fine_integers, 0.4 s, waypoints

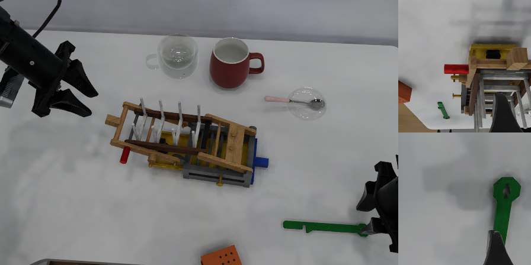R 246 -297 62, 1 16 -99, -100 3 0, 35. L 400 204 162, -3 -53 -84, 100 -6 0, 33. Camera 8 -16 694, 54 3 -84, 5 -100 0
24560,-29687,6172,-21022,21681,1627,3498,40012,20358,16249,19627,18484,-5665,3341

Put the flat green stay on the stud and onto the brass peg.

25026,-26069,5843,-21414,21860,2838,3546,40038,20358,16262,19628,18472,-5647,3410
